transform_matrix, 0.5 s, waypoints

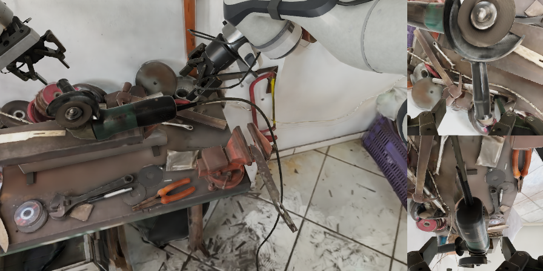R 614 -18 292, -1 71 -70, -100 -2 -1, 88. L 723 317 307, 0 -36 -93, -34 88 -34, 70. Camera -5 65 926, 58 -13 -81, -21 -98 0
right matrix: 0.019 -1.000 -0.011 0.614 -0.702 -0.021 0.712 -0.018 -0.712 -0.006 -0.702 0.292; gripper: 0.088
left matrix: -0.940 -0.340 0.003 0.723 -0.319 0.878 -0.358 0.317 0.119 -0.337 -0.934 0.307; gripper: 0.070

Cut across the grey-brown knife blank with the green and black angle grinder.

done
